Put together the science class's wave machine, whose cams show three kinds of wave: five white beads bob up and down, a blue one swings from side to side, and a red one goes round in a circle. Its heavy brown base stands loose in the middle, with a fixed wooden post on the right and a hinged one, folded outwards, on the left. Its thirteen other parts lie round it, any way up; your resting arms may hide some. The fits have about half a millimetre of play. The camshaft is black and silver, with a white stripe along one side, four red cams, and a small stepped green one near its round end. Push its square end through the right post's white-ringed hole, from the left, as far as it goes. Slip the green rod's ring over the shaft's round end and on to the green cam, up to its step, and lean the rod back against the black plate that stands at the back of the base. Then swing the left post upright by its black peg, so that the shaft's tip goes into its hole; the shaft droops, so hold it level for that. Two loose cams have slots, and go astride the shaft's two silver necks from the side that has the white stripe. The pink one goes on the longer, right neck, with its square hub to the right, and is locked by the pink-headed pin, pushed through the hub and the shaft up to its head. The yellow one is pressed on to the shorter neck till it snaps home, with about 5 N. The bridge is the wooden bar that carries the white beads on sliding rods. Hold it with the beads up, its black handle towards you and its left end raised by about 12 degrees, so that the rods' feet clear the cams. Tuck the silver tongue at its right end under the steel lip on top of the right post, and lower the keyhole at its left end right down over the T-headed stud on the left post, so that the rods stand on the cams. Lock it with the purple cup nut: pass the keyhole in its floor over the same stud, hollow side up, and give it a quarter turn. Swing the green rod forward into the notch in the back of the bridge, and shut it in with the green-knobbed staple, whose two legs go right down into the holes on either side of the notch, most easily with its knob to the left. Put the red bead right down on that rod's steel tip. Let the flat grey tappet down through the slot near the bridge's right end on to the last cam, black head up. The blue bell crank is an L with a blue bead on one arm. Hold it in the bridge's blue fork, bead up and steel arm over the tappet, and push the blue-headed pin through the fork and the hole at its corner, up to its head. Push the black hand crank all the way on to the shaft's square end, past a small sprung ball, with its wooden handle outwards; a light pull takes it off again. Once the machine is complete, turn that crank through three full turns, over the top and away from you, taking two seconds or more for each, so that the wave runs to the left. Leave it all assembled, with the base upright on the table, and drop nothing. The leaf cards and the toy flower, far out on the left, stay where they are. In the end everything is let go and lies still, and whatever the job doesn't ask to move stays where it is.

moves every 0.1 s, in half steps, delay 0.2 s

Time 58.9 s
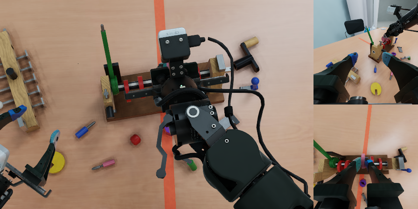C573 R506702330485570570598504517007e549660256 L455690305554510584583508445059e432646224

R498504498
R498504498
hold
hold
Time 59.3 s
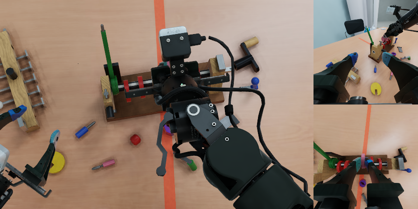C573 R505702330485570570598504517007e549660256 L455690305554510584583508445059e432646224

hold
R500502498502500498493
R502506498
R504508496504498500493
R504508496
R500510494
R498510496
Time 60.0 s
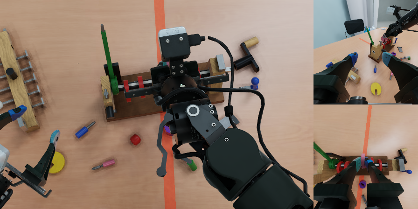C573 R505702330484568571598504518007e549660256 L455690305554510584583508445059e432646224

R500510496
R500508496
R500510496
R500514496
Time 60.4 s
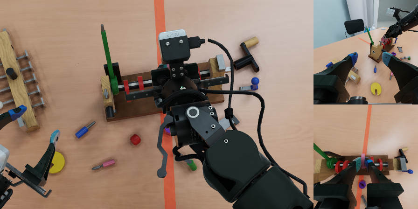C573 R505704331485568571598503518007e549660256 L455690305554510584583508445059e432646224

R500516494
R502518494
R503522492
R503524488
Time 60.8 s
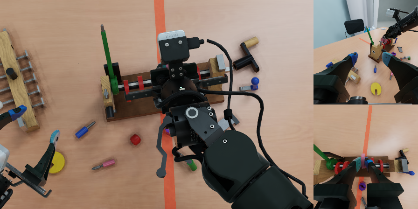C573 R505704331484567573598503518007e548660256 L455690305554510584583508445059e432646224

R505526488494500500493
R505528486492500499493
R500500500500500500493
R500500500
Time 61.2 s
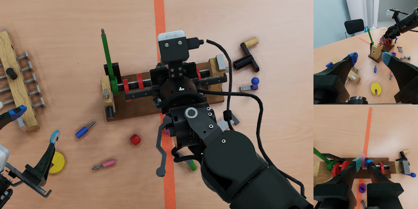C573 R505705332484565574598503519007e548660256 L455690305554510584583508445059e432646224

hold
R502504498
R502504498
R498502500492498497493
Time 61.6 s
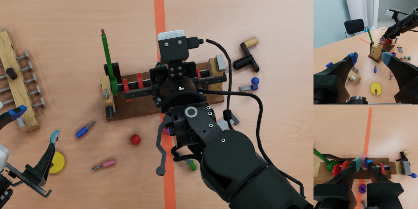C573 R505705332484565574598504518007e547660257 L455690305554510584583508445059e432646224

R494500502482498497493
R496502506472500496493
R497502508468500494493
R498502506466500494493
R498504504464500493493
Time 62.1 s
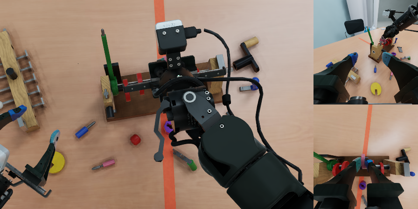C573 R505705333486578561598503518007e546658263 L455690305554510584583508445059e432646224

R496506504462500493493
R496506504462500493493
R498506502462500493493e478458559
R498506500462500493493e476450558
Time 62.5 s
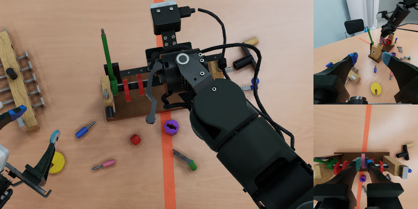C573 R504706334491591540598502517007e541652273 L455690305554510584583508445059e432646224

R498504504465498491493
R498504506467498492493
R500502506480500495493
R511500509495498492493
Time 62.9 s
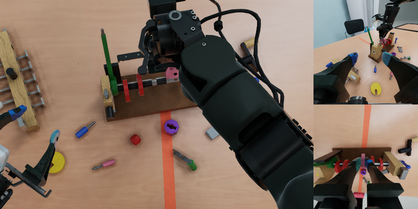C573 R503706334492599515599505515007e536643283 L455690305554510584583508445059e432646224

R514500507499498492493
R506502504
R502500502e500508494
R502498506e501510492
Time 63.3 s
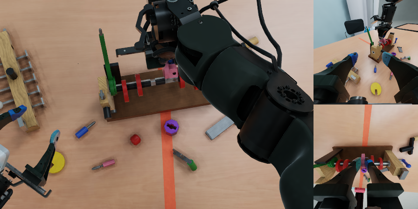C573 R504706334495599511599504516007e535636289 L455690305554510584583508445059e432646224

Re501512492
Re501510492
Re501510492
R502500502504500496493
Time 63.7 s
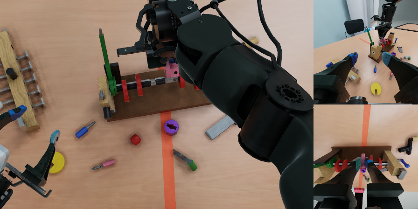C573 R504706334495599512599503516007e535636289 L455690305554510584583508445059e432646224

R502498502508502495493
R502498502506500496493
R504502498
R504502500
R504502498
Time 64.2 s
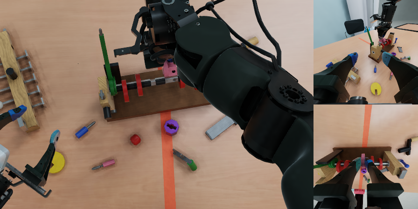C573 R504705335496599516599501517007e536636289 L455690305554510584583508445059e432646224

R504502498
hold
hold
hold
